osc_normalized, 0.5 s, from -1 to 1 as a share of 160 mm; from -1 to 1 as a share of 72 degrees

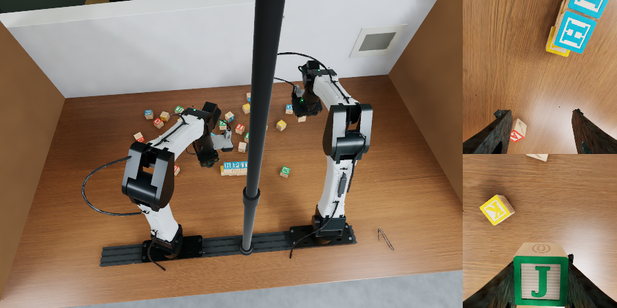R 452 -268 119, 21 -2 -98, 5 -100 3, 30. L 290 114 108, 3 -1 -100, -95 -30 -2, 55. Camera -172 47 920, 51 -2 -86, -8 -100 -2

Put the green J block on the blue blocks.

[-0.490, 0.787, 0.059, 0.033, 0.015, 0.520, 0.76, 0.042, 0.686, -0.190, -0.001, 0.048, 0.417, -0.11]
